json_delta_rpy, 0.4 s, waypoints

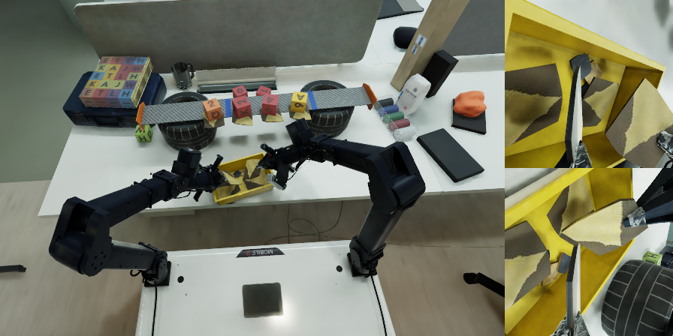R 304 -18 100, 9 79 -61, 7 60 80, 0. L 273 102 82, 42 -56 -71, 44 -56 70, 0. Camera -197 9 858, 55 0 -84, -4 -100 -3

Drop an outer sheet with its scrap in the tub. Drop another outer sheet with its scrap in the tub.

{"right": {"position": {"x": -1.1, "y": 2.7, "z": -13.8}, "rotation": {"roll": -6.3, "pitch": 1.0, "yaw": 0.5}}, "left": {"position": {"x": 0.5, "y": 0.1, "z": 0.5}, "rotation": {"roll": 0.0, "pitch": -0.1, "yaw": 0.2}}}
